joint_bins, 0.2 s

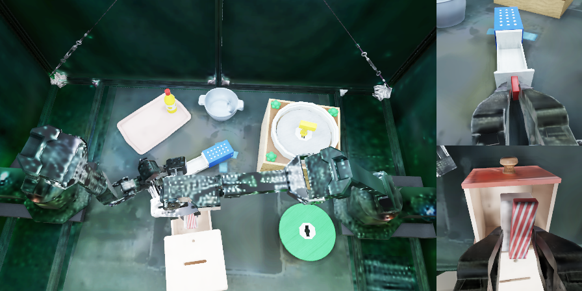R joints 6 41 -42 0 94 85, -70 54 129, 2 -8 -100, 23 -97 8, 33. L joints -10 29 63 -41 -72 -1, 70 116 21, 48 -81 -34, -86 -51 0, 8. Camera -232 -27 927, 41 2 -91, 5 -100 1

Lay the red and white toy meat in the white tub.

128 128 126 128 129 128 0 128 128 128 128 128 128 0
